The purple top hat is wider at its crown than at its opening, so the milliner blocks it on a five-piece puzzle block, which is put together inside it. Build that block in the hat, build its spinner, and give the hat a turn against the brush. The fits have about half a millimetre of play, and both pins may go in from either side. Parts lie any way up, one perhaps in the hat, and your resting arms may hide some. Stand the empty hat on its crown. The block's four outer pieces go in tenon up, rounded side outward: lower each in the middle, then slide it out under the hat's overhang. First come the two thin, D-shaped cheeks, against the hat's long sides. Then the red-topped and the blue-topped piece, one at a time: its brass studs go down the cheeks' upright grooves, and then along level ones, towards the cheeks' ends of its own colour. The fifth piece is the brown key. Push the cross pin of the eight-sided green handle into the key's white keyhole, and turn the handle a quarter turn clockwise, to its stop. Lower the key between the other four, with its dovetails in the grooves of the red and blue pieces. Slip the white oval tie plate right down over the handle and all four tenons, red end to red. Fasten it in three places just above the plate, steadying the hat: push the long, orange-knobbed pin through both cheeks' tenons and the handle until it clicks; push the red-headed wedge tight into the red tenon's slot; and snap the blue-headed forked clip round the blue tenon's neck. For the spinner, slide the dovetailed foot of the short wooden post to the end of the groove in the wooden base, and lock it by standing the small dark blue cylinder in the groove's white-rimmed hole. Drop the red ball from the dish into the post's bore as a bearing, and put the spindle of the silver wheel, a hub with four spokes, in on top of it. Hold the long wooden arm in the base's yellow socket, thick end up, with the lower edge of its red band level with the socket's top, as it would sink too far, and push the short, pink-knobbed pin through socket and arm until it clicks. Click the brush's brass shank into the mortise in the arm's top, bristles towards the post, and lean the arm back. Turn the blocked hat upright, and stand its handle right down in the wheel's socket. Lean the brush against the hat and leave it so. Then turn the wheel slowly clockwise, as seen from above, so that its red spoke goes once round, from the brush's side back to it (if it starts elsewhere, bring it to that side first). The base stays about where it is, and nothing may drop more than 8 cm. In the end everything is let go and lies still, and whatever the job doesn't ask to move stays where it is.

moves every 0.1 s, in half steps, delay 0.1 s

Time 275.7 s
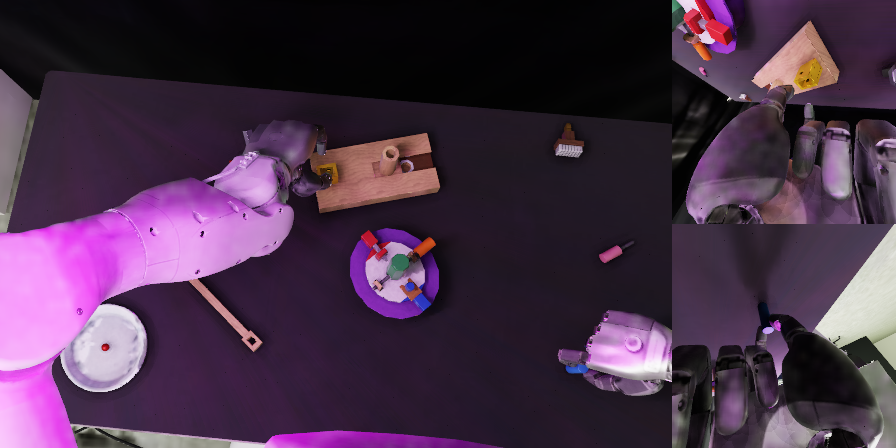C576 R590726250491598485572496431012e617608215 L491713327536593508483498599031e429617259

R500472502
R500472502
R500472500
R500478500
